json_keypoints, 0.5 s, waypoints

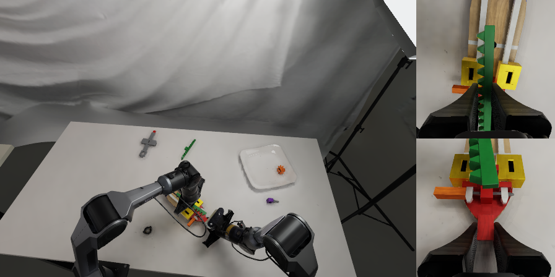R 234 -33 20, 42 64 -64, 83 -56 -1, 18. L 273 40 97, 1 2 -100, 88 -48 0, 16. Camera -70 -37 919, 64 3 -77, 9 -100 3
{"right": {"points": [182.8, -109.6, 96.6, 218.0, -22.0, 20.1, 249.6, -43.3, 19.7]}, "left": {"points": [272.7, 37.5, 217.3, 289.3, 31.1, 97.2, 257.7, 48.4, 97.3]}}

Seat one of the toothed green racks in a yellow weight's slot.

{"right": {"points": [167.5, -105.4, 98.3, 202.4, -19.5, 21.2, 223.1, -31.0, 21.4]}, "left": {"points": [270.2, 35.9, 214.8, 281.0, 34.2, 94.9, 263.4, 43.8, 94.9]}}
